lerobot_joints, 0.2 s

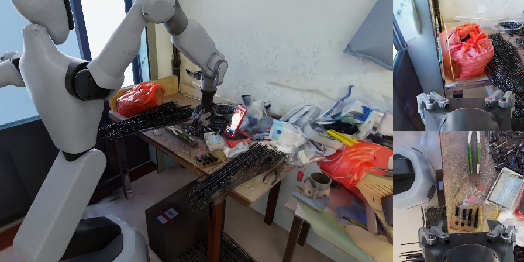R joints -74 -49 12 106 62 -6 -54, 352 -422 165, 4 13 -99, 95 -31 0, 89. L joints 134 -52 -110 -124 -52 34 49, 300 437 220, 74 -33 -58, -40 -92 1, 90. Camera -518 -931 681, 75 47 -47, 53 -85 0
{"right_j1.pos": -74.3, "right_j2.pos": -48.5, "right_j3.pos": 11.7, "right_j4.pos": 105.6, "right_j5.pos": 62.3, "right_j6.pos": -6.1, "right_j7.pos": -54.2, "right_grip.pos": 99, "left_j1.pos": 133.9, "left_j2.pos": -51.7, "left_j3.pos": -110.5, "left_j4.pos": -123.8, "left_j5.pos": -52.1, "left_j6.pos": 33.7, "left_j7.pos": 49.2, "left_grip.pos": 100}

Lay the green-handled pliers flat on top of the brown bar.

{"done": true}
